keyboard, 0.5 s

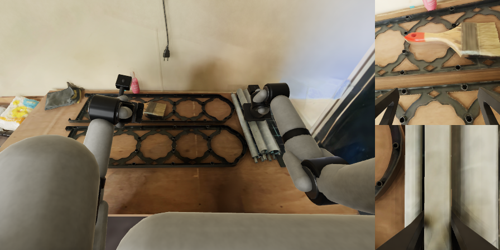R 267 554 573, -3 88 47, 100 0 5, 26. L -223 449 502, -12 67 74, 98 21 -3, 89. Base. Camera 579, 0 72 69, 100 0 0

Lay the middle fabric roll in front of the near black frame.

R> a2 w1 x17
